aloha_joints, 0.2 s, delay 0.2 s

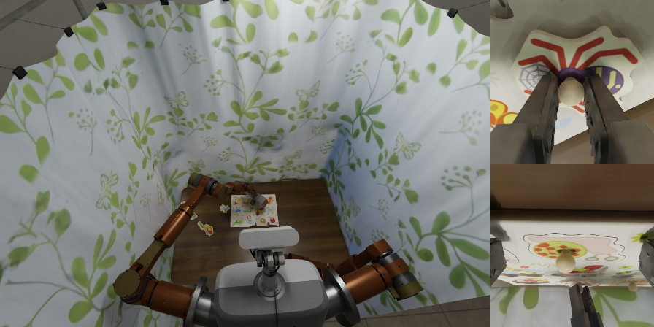R joints -65 106 -153 98 -49 -95 72, 404 -48 24, 71 -2 -71, 3 100 0, 66. L joints 157 -105 -96 -49 -9 -19 23, 569 -42 28, 25 -21 -95, 71 71 3, 11. Camera -125 61 1298, 62 -2 -78, -6 -100 -2
[2.740, -1.825, -1.674, -0.849, -0.166, -0.334, 0.405, 0.13, -1.142, 1.849, -2.669, 1.711, -0.864, -1.654, 1.254, 0.78]

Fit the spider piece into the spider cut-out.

[2.742, -1.814, -1.701, -0.848, -0.097, -0.335, 0.365, 0.00, -1.142, 1.857, -2.661, 1.709, -0.854, -1.663, 1.251, 0.77]
